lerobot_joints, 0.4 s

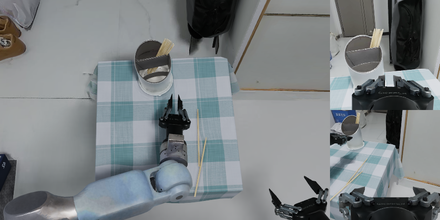R joints -112 76 71 136 19 -33 -38, 302 -320 172, 77 24 -59, 29 -96 -1, 103. L joints 17 -70 54 -94 -61 3 -68, 585 -33 126, 94 -8 -34, -11 -99 -7, 19. Camera 174 17 1129, 35 -1 -94, -4 -100 0
{"right_j1.pos": -111.7, "right_j2.pos": 75.9, "right_j3.pos": 70.6, "right_j4.pos": 135.8, "right_j5.pos": 18.6, "right_j6.pos": -33.1, "right_j7.pos": -38.3, "right_grip.pos": 100, "left_j1.pos": 16.7, "left_j2.pos": -69.5, "left_j3.pos": 53.6, "left_j4.pos": -94.2, "left_j5.pos": -61.1, "left_j6.pos": 2.8, "left_j7.pos": -68.4, "left_grip.pos": 18}

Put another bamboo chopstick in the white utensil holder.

{"right_j1.pos": -111.7, "right_j2.pos": 75.9, "right_j3.pos": 70.6, "right_j4.pos": 135.8, "right_j5.pos": 18.6, "right_j6.pos": -33.1, "right_j7.pos": -38.3, "right_grip.pos": 100, "left_j1.pos": 19.6, "left_j2.pos": -74.8, "left_j3.pos": 48.3, "left_j4.pos": -95.0, "left_j5.pos": -68.2, "left_j6.pos": 11.7, "left_j7.pos": -72.3, "left_grip.pos": 19}
